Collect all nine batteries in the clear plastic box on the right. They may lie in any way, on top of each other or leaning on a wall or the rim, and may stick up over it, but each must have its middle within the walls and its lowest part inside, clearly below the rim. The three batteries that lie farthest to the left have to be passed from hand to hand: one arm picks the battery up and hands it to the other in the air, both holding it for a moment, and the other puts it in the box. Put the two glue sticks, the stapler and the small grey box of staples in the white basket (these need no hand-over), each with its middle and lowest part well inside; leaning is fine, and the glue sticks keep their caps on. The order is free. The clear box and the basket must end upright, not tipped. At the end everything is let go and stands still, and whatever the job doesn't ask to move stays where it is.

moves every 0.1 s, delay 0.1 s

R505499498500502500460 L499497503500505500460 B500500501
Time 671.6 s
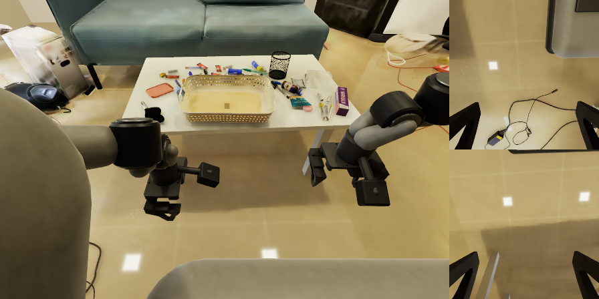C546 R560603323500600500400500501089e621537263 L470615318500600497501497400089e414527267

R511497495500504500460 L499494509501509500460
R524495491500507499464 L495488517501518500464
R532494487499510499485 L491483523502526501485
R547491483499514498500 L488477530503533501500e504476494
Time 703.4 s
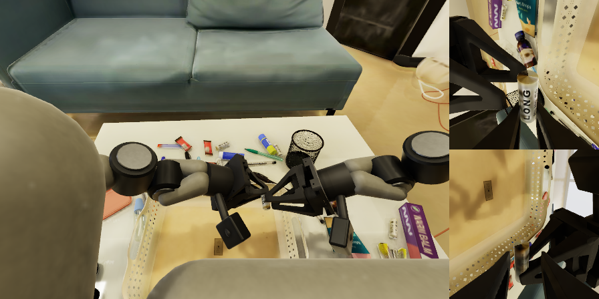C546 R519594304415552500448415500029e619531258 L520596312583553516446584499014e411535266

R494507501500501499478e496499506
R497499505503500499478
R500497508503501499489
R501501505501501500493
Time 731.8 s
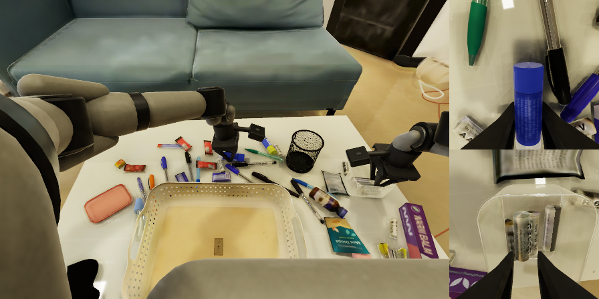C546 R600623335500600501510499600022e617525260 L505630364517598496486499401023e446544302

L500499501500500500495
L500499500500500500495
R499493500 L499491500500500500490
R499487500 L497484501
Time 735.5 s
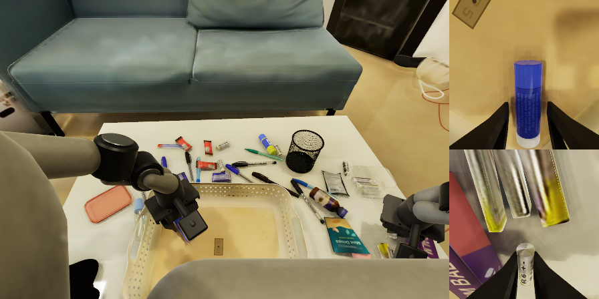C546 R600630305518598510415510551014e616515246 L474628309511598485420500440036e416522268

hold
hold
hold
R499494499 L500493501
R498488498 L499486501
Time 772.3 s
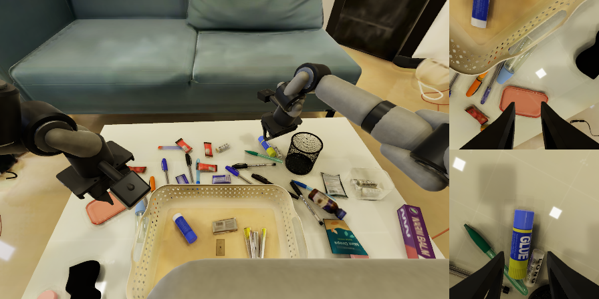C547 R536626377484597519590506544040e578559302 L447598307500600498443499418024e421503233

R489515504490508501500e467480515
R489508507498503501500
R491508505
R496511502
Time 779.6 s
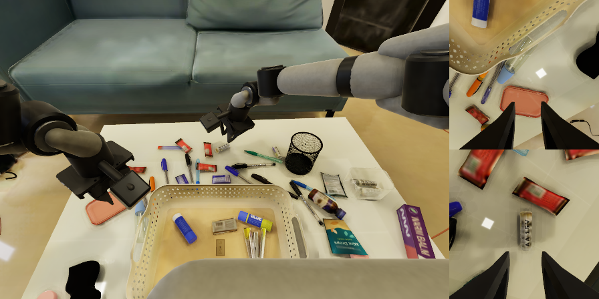C547 R501621374474596508446479582030e562534306 L447598307500600498444499417024e421503233

R498505501
R497511501500501500500
R494520500499502500500
R492525499
R492522499
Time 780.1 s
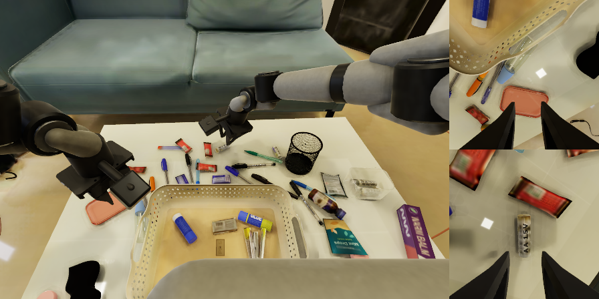C547 R500627375475596508447479582030e560537307 L447598307500600498444499417024e421503233

R494517499
R495512500
R495510500
R497506499500500500495
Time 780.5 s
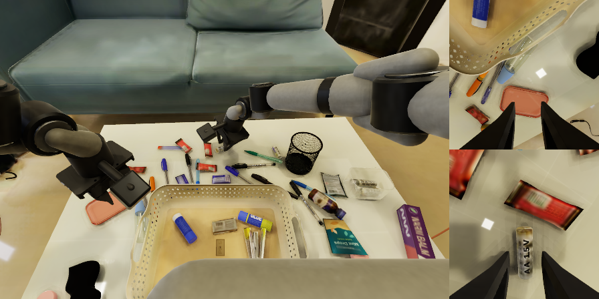C547 R498633376475596508448479583030e557541307 L447598307500600498444499417024e421503233

R498502499500500500495
R499500499500500500493
R499500499500500500493
R500500499500500500493
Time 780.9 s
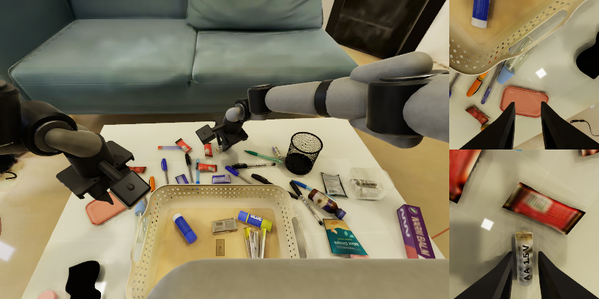C547 R498633376475596509448479583020e556542307 L447598307500600498444499417024e421503233

R500500499500501500493
R500500499500501500493
R500499500500500500494
R500500500499500500495
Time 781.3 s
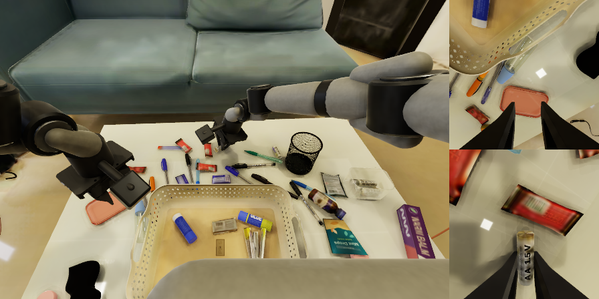C547 R497633376474596509448478583015e556542307 L447598307500600498444499417024e421503233

R500500499499500500495
R500500498499500499507
hold
hold
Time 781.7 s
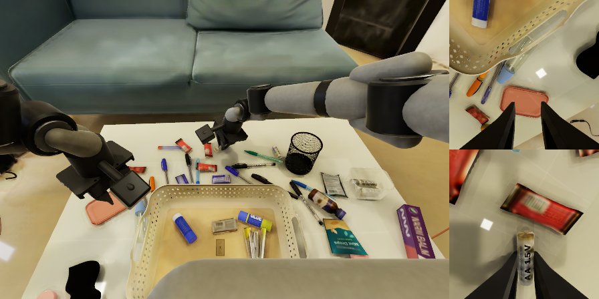C547 R498633376475596509448479583015e556542307 L447598307500600498444499417024e421503233

hold
hold
hold
hold
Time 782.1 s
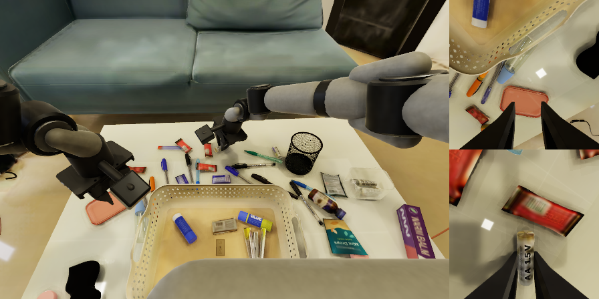C547 R497633375475596508448479583015e557541307 L447598307500600498444499418024e421503233

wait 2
R503492500500500500490
R505484500
R513470496
R523457496501503500490
R542456486500507499490
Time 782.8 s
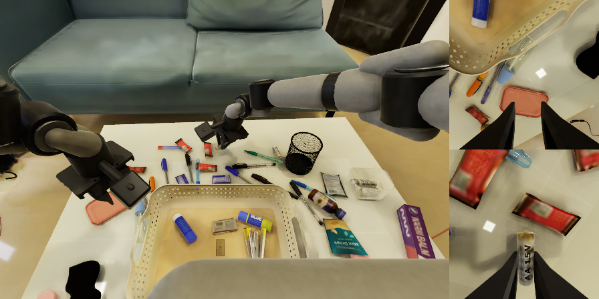C547 R499625372474596506448480583015e564534305 L447598307500600498444499417024e421503233

R557462476498511498490
R565467471498513499490
R566467472499513499490e553465464
R564468472499513499490e549469459
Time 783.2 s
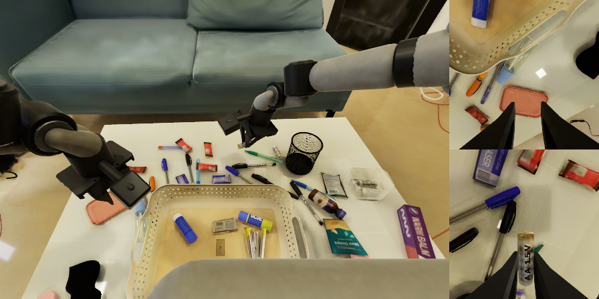C547 R521613358477597504459486590015e581520295 L447598307500600498444499418024e421503233

R565471471498513499490
R569478473497514499490
R572485476497514499490
R573494482497514499490
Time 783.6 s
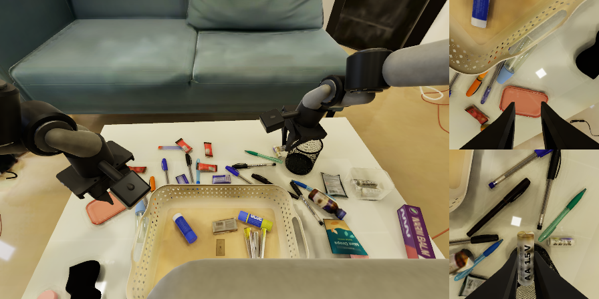C547 R547605347480598504476491597015e596510280 L447598307500600498444499418024e421503233

R572501484497513499490
R571509488497512499490
R572513492497512499490e520509477
R566513495498512499490e517511483
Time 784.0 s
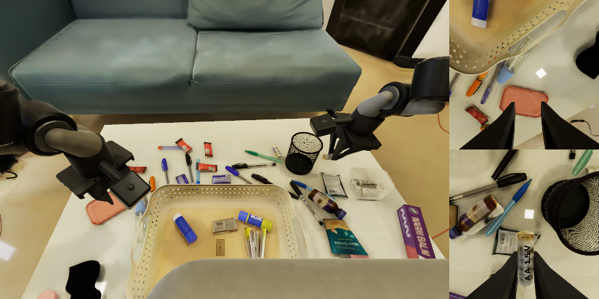C547 R575607342482598503492496600015e604509268 L447598307500600498444499417024e421503233

R558516491497511500490
R546512492498508500490
R537509495498506499490
R525506497499504499490
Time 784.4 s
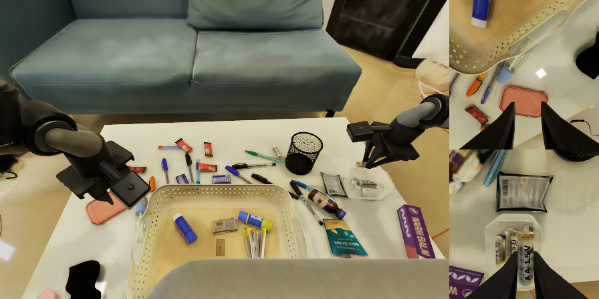C547 R594613339483599501505500600015e608512264 L447598307500600498443499418024e421503233

R517503498
R509499500
R505498502
R502498502
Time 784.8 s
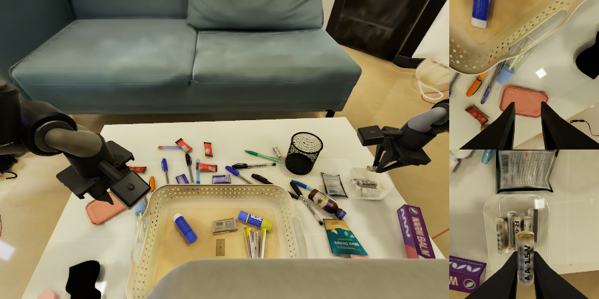C547 R598614339484599501507500600015e608513264 L447598307500600498444499418024e421503233

R501498502
R501498502
R501498502
R501498501
R501498500
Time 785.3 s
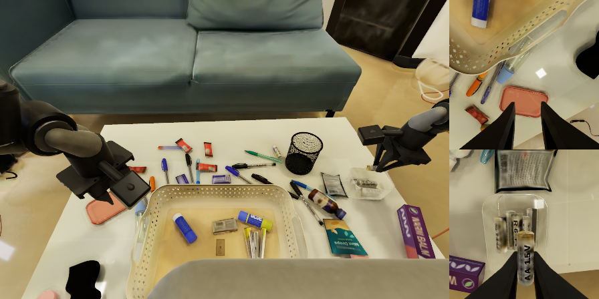C547 R598614339483599501506500600015e608513264 L447598307500600498444499417024e421503233

R501498501
hold
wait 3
R499506500
R497512500499501500490
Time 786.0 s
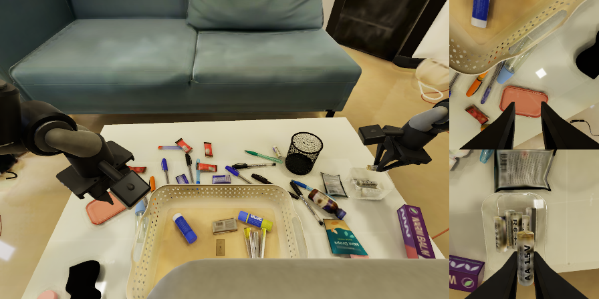C547 R599614339483599501507500600015e608514265 L447598307500600498444499418024e421503233

R497518499
R494519500
R496515500
R498511500
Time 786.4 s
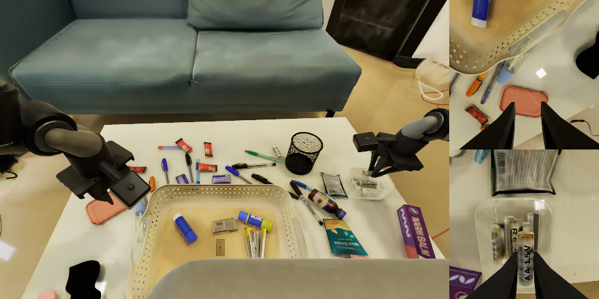C547 R597621339483599500507501600015e608516267 L447598307500600498444499418024e421503233

R499506501500500500514
R500503501500500500508
R500500501501500500506
hold
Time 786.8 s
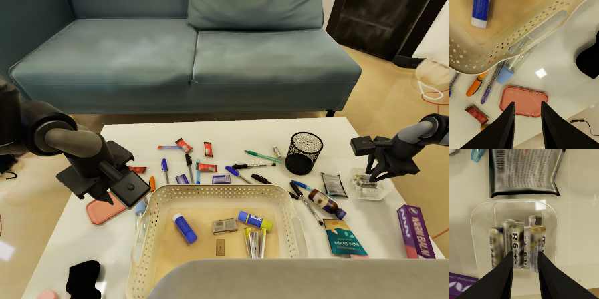C547 R597623339483599500507501600023e608517268 L447598307500600498443499418024e421503233

hold
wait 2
R500492500
R501485500
R489474508498507499513
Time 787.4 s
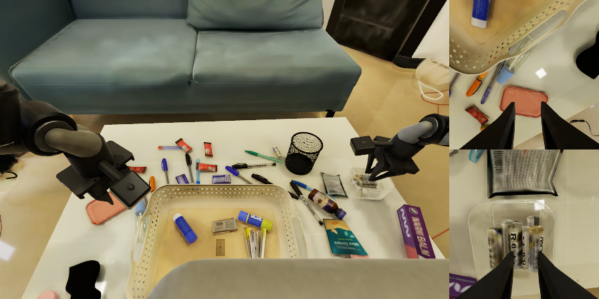C547 R597621339483599501507500600023e608516268 L447598307500600498443499418024e421503233

R479466515497513498513
R459460526497517497508
R447458532497520497500
R440463534497523497500
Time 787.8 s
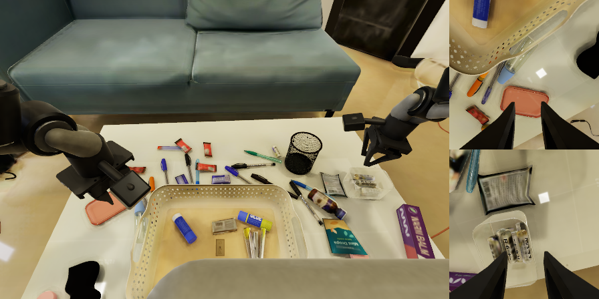C547 R586608348488599501533503594034e603513273 L447598307500600498443499418024e421503233

R438469534497524496500
R438485536497525495500
R436497536497526495500e456530558
R435516532496526496500e449544557
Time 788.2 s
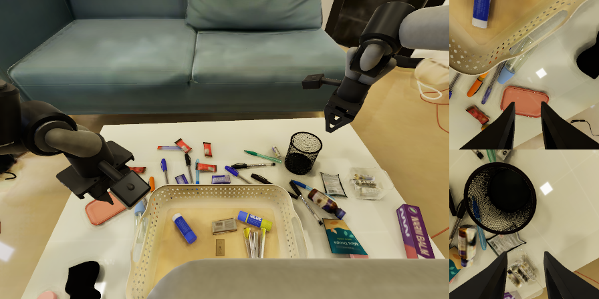C547 R563596365496600504566499575034e588517290 L447598307500600498443499418024e421503233

R437530526495525497500
R451541517495519497500
R458543511496513499500
R476540503497507500500e460517511
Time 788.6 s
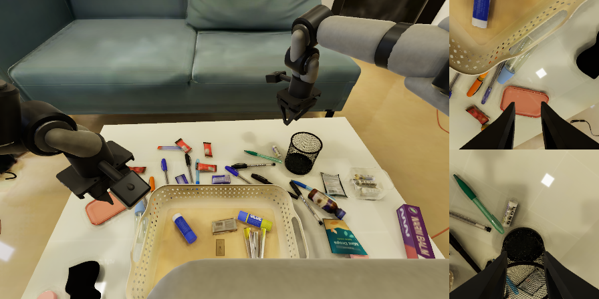C547 R545607375500600503584498554034e570531305 L447598307500600498444499417024e421503233

R489536498497503500500e475510505
R495523499
R496513501
R496507499
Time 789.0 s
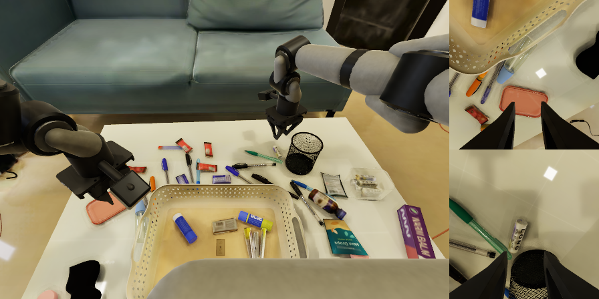C547 R543620375502600500587498550034e561537308 L447598307500600498443499418024e421503233

R496503498
R498500498
R498500498
R498500499
R498500499
R498500499
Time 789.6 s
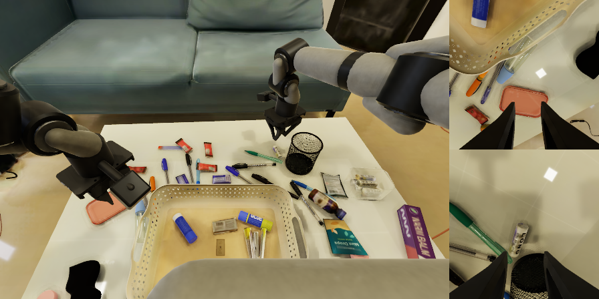C547 R542621375501600500587499550034e560538308 L447598307500600498443499418024e421503233

hold
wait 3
R499505500
R499511500
R498520498
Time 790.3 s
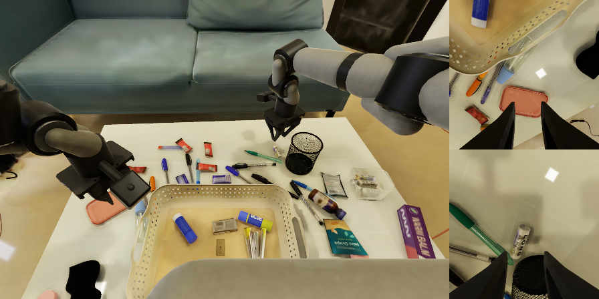C547 R542622375501600500587499550034e560538308 L447598307500600498443499418024e421503233

R498525498500499501500
R498522499
R500517499
R499511500
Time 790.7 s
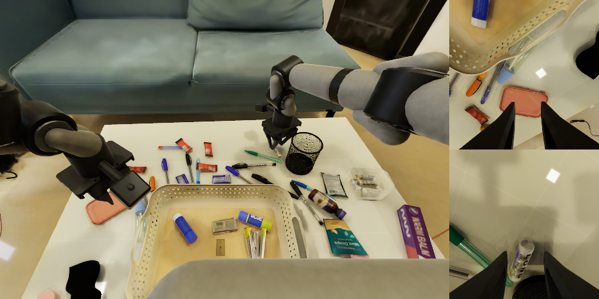C547 R542632375500600500586500551034e557543309 L447598307500600498443499418024e421503233

R498509500e490500500
R499505499500500500495e493498500
R500500499500500499495
R500497501501500499493
